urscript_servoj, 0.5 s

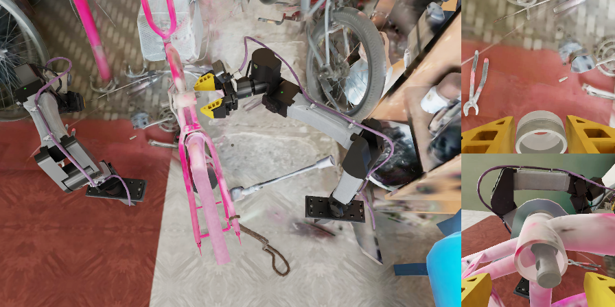R joints 55 101 92 6 -56 -2, 167 79 579, -37 93 -3, 93 37 -2, 65. L joints 40 67 61 -58 13 24, 231 546 377, 48 10 -87, 22 -98 1, 33. Camera -264 -29 1221, 40 2 -92, 9 -100 2
servoj([0.9608, 1.7704, 1.6041, 0.1102, -0.9833, -0.0297]) # right
rq_move(77) # right
servoj([0.6986, 1.1746, 1.0643, -1.0045, 0.2305, 0.4215]) # left
rq_move(164) # left

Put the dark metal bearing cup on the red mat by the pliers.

servoj([0.9616, 1.7766, 1.6287, 0.1223, -0.9803, -0.0070]) # right
rq_move(75) # right
servoj([0.7840, 1.3593, 0.9357, -0.8248, 0.1189, 0.3328]) # left
rq_move(255) # left
